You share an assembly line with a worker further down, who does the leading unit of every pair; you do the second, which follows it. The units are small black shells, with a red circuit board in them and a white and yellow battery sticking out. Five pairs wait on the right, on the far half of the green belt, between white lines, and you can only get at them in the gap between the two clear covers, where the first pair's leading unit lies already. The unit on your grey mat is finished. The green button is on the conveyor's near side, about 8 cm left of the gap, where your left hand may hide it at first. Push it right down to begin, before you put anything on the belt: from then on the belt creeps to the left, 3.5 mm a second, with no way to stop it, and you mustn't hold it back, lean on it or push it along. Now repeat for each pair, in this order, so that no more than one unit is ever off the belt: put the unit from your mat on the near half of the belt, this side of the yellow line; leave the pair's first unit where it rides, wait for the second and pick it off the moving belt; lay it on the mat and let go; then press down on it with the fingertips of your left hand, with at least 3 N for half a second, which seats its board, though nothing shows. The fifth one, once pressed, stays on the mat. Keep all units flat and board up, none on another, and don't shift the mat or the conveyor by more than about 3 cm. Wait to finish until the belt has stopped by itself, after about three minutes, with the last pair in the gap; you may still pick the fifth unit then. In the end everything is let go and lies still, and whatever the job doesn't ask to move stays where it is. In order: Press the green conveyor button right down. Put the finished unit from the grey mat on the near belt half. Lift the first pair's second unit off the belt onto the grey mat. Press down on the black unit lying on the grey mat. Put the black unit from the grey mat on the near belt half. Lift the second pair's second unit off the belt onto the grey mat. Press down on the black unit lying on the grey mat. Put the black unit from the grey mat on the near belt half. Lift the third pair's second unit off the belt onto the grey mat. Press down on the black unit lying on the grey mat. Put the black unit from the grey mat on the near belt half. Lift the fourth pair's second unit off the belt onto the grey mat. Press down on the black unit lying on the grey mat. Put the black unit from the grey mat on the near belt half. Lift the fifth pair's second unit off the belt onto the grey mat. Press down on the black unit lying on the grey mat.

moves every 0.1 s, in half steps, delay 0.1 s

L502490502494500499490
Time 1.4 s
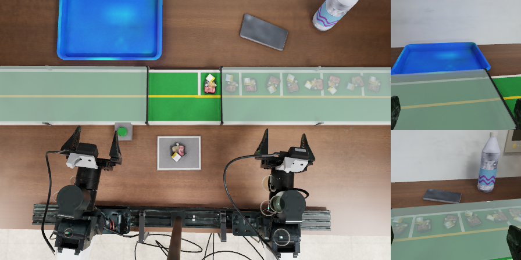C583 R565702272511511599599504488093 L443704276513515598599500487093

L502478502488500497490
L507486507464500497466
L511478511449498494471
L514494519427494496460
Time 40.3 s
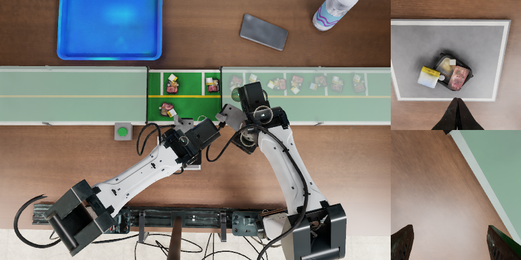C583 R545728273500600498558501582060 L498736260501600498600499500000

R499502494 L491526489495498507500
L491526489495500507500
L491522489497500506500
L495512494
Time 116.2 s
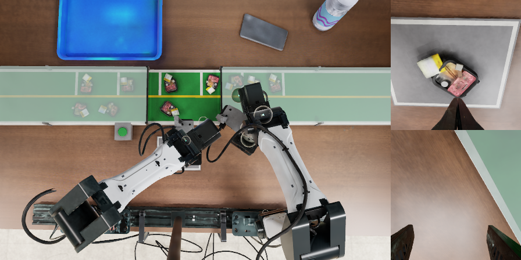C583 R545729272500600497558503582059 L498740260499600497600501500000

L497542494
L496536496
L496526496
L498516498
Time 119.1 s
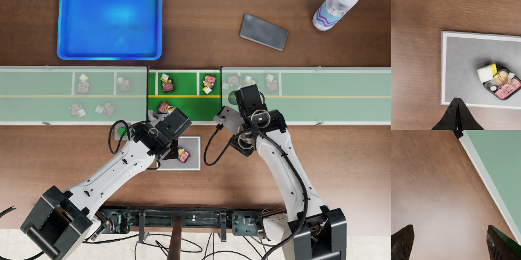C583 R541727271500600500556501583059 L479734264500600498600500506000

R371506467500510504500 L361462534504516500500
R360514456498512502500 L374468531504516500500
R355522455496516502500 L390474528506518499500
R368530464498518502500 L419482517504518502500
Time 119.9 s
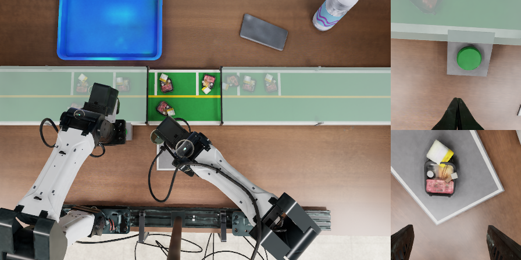C583 R504733258499600499556501583059 L448729273501600498600499503000

R485540485496508496500 L480508496496506500500
R495538486495506494500 L485508493496506502500
R501538486493504495500 L490504497
R503534486493502495500 L492500499
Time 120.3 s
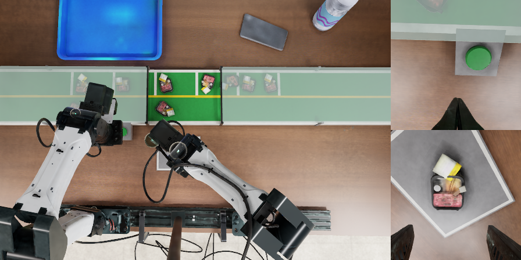C583 R501735258498600499559501581059 L446730273500600496600500501000

R503528486493500495500 L492500499
R503526486495500494500 L492498499
R503524486495500494500 L492498499
R503524486495500494500 L492498501
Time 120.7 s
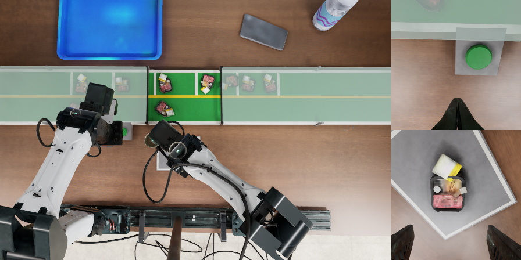C583 R501736258499600499559501581059 L445731273500600496600500500000

R501524486493500495500 L494498501
R501520488496500496500 L496498500
R501512494
R500504496
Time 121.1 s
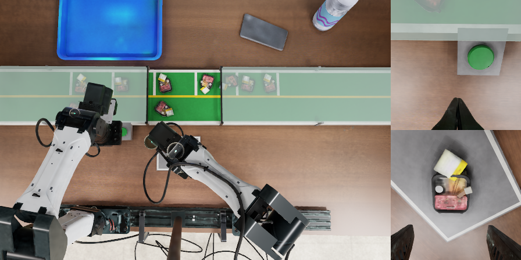C583 R502739257501600497559502581059 L445731273500600496600500499000

hold
hold
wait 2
R500510502500498500495
R498518504500496500495
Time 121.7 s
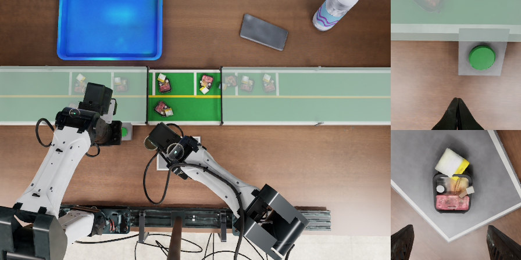C583 R502740256501600497559502581059 L445731273500600496600500499000

R500528502
R502532500
R504528500
R504522500
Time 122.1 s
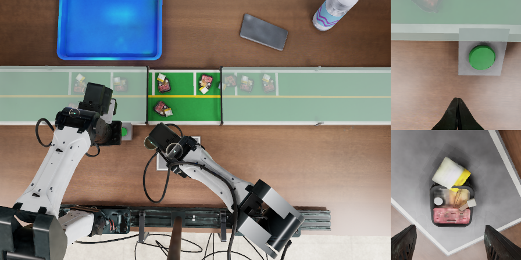C583 R501744257500600498559502581055 L445731273500600496600500499000

R504514500
R504512500
R504508500
R504504500
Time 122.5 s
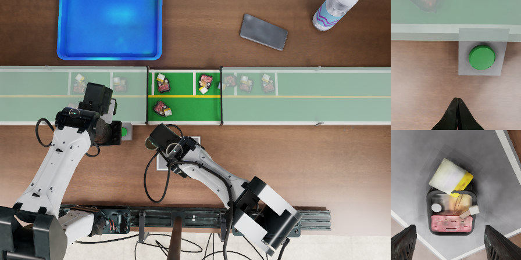C583 R501746257500600498559502581055 L445731273500600496600500499000

hold
hold
hold
R502500502498496500472
R502500502498496500472
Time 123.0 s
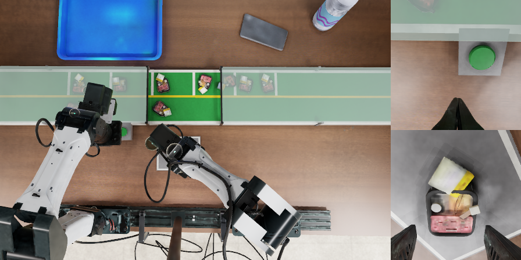C583 R501747257501600497559502581048 L445731273500600496600500499000

R500500500500496500487
R498500500500498500492
R500500500500498500492
R500500500500500500492
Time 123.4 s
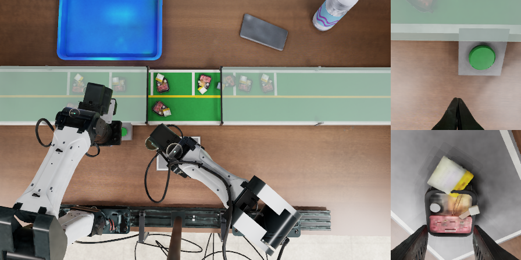C583 R501747257501600497558502582037 L445731273500600496600500499000

R487484511505500506490
R476468520509500511490
R476452520509500511490
R478438520509500511490
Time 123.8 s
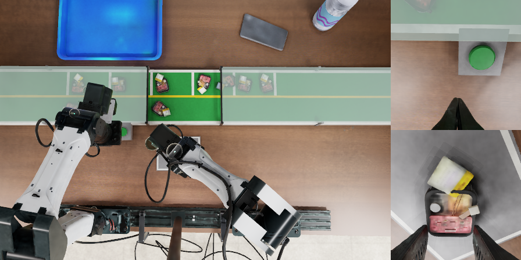C583 R501747257501600497557502582037 L445730273500600496600500499000

R481418540507500507490
R487406555505498506490
R489410607507496507490
R495424645509492509490
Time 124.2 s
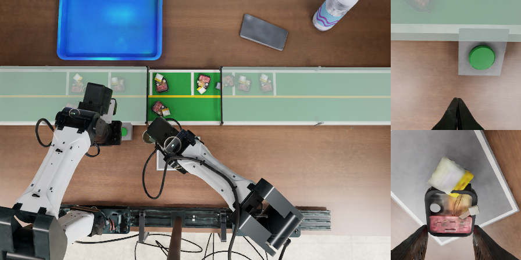C583 R501738261502600496557502582037 L445730273500600496600500499000

R500460659507488507490
R505490648504486502490
R504508608502486502490
R499516580502486502490
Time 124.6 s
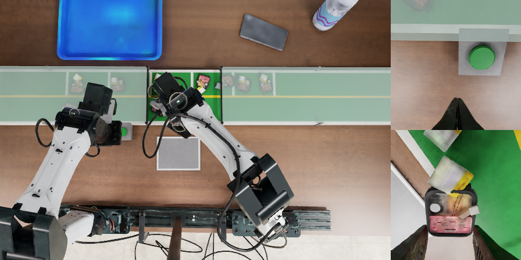C583 R502733285500600498555501583037 L445730273500600496600500499000

R504520540500490500490
R506526518498494500490
R505518508
R503514506
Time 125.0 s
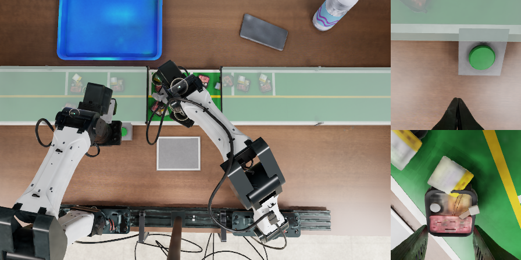C583 R503738291501600497551502586037 L445730273500600496600500499000

R504510502
R504508502
R504506502
R504504502
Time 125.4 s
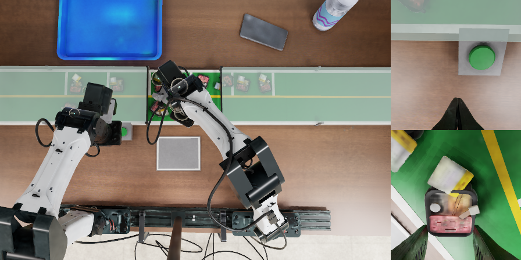C583 R503739291501600497550502586037 L445730273500600496600500499000

R504504502
R504504502
R504504502
hold
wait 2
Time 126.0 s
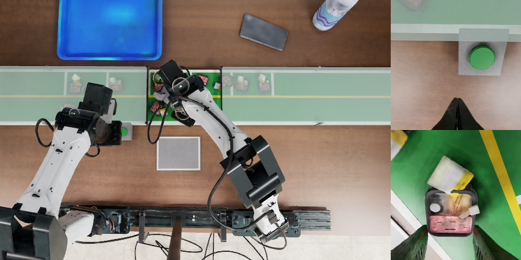C583 R503739291501600497551503586037 L445730273500600496600500499000

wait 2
R493480511506500503517
R486458521513500507517
R486444521511500507512
R488432521511500507500
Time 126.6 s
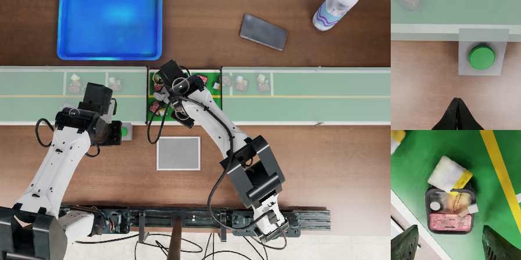C583 R503739292500600497551503586052 L445730273500600496600500499000

R505414536508502505500
R524408546504504502500
R547406578508508503507
R563422599510510505507
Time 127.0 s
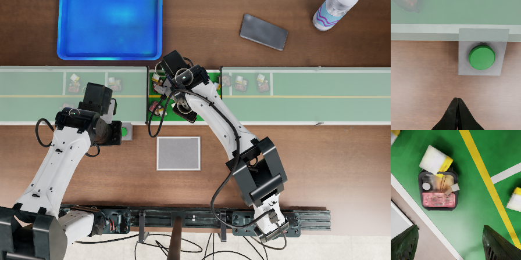C583 R506730295501600496553503584054 L445730273500600496600500499000

R562456587506508501500
R552480566
R529502534500498498500
R517514515498496498500
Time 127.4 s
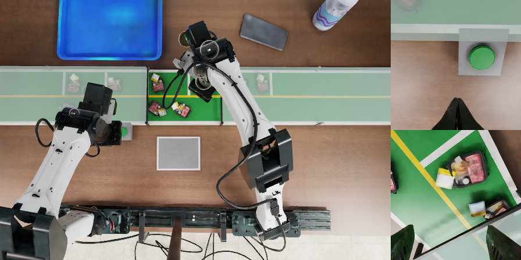C583 R517725308500600497559502580059 L445730273500600496600500499000

R508510505
R506508503
R502504502
hold
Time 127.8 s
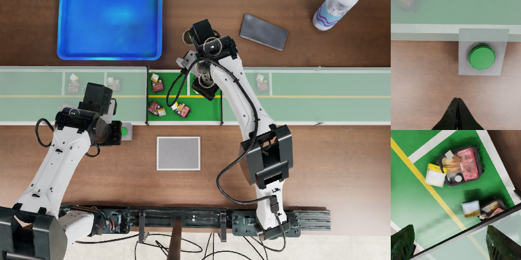C583 R519727309500600496559503581059 L445730273500600496600500499000

hold
hold
hold
hold
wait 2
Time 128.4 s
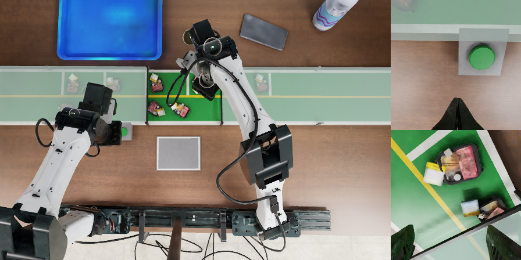C583 R519727309500600496558503581059 L445730273500600496600500499000

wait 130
R497492510504492502500
R494484521506484501500
R495488531506460501495
R495492537506440501495
R499500536504422500493
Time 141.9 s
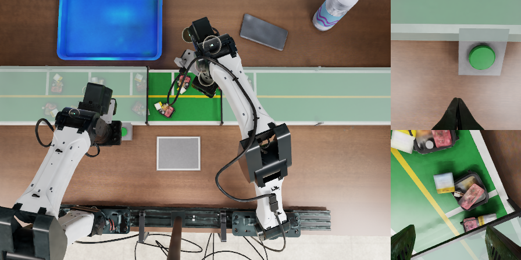C583 R518727312500600498550502587056 L445730273500600496600500499000

R503506538502412498500
R508516527500422498500
R513526515498436498500
R511522509498456498500
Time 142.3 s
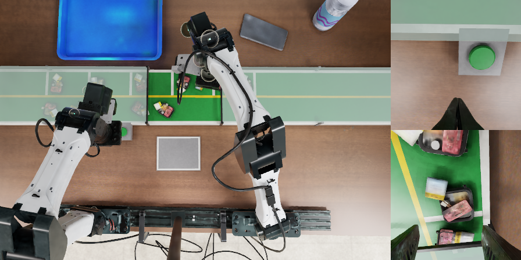C583 R518730316502600497514503599051 L445730273500600496600500499000

R509520507498470500500
R509518507500482500500
R508516505500490500500
R508512501
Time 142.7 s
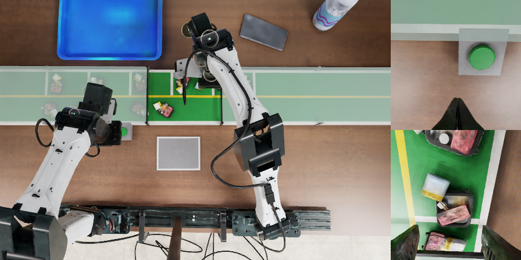C583 R518733317502600497499503600051 L445730273500600496600500499000

R508508499
R508506501
R508506499
R508504501
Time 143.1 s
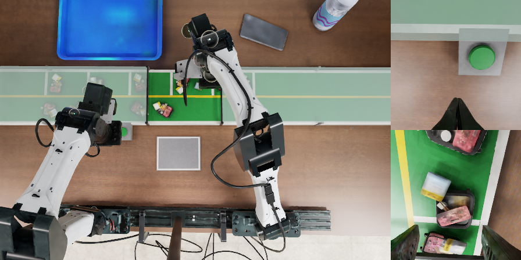C583 R518734317502600497497503600051 L445730273500600496600500499000

R508504501
R506502501
R504502500
hold
hold
